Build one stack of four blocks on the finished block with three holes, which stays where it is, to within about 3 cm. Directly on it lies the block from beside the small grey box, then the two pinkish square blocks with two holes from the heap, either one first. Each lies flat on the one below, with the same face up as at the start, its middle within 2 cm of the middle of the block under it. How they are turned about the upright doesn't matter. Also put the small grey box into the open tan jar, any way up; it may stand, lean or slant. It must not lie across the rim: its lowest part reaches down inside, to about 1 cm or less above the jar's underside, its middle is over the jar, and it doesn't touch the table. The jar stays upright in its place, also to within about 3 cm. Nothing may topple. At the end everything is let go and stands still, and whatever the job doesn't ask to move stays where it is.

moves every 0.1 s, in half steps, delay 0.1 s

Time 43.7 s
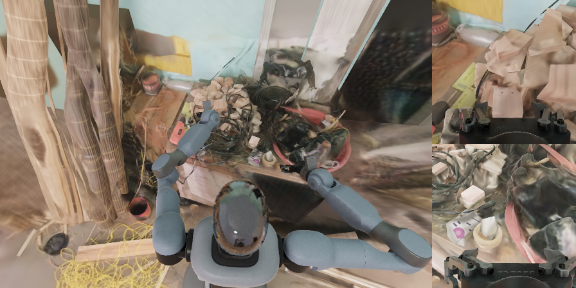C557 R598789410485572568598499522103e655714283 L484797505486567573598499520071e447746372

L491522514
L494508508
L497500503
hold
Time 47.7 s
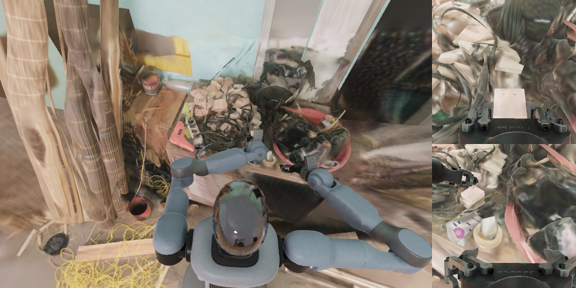C557 R598789410485572568598499522103e655714283 L559796458511564576599501485049e464750372

L502544496
L500522500
L500512497
L503504497
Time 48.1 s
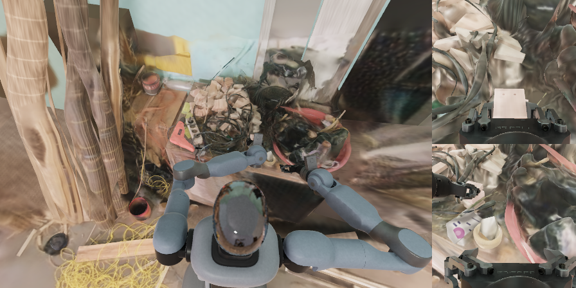C557 R598789410485572568598499522103e655714283 L559803458510564576599501486049e466753371

L503504497
L503504497
L501504499
L501504499
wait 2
L499502499499500499522
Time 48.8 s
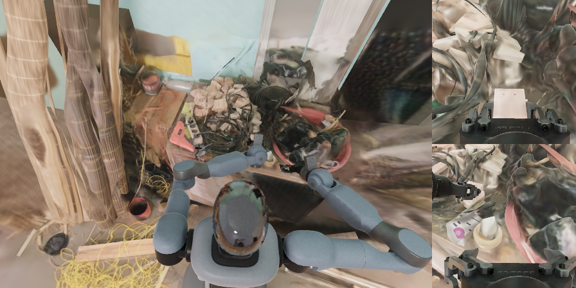C557 R598789410485572568598499522103e655714283 L559803458511564576599501485049e466753371

L499502499499500499522
L500500500500500500518
L501494501500500500505
L499482496
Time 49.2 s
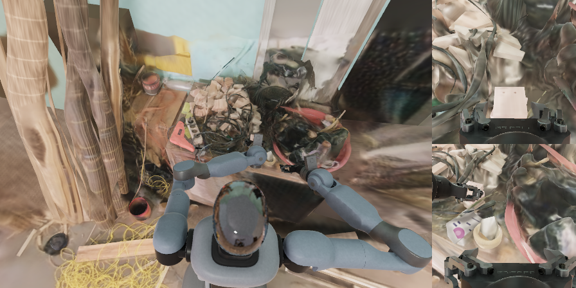C557 R598789410485572568598499522103e655714283 L559804457511565575599501485070e466753371

L498470491e490480509
L498442483e485472513
L496422474
L498412459
